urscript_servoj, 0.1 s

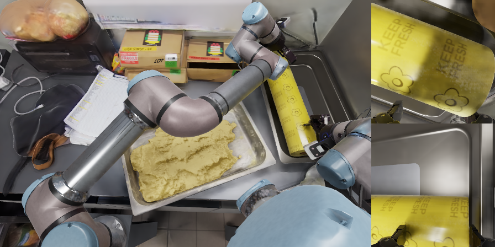R joints 39 -108 148 -141 -75 217, 357 -409 101, 32 3 -95, -94 -7 -32, 88. L joints 46 -16 26 -136 -117 13, 745 -403 107, 8 -70 -71, 91 33 -23, 87. Camera 81 2 769, 43 4 -90, 4 -100 -3
servoj([0.6749, -1.8826, 2.5843, -2.4676, -1.3030, 3.7793]) # right
rq_move(0) # right
servoj([0.8095, -0.2850, 0.4471, -2.3760, -2.0370, 0.2210]) # left
rq_move(2) # left

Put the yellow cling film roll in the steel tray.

servoj([0.6786, -1.8719, 2.5898, -2.4964, -1.2954, 3.7811]) # right
rq_move(1) # right
servoj([0.8042, -0.2800, 0.4559, -2.3830, -2.0466, 0.2208]) # left
rq_move(5) # left
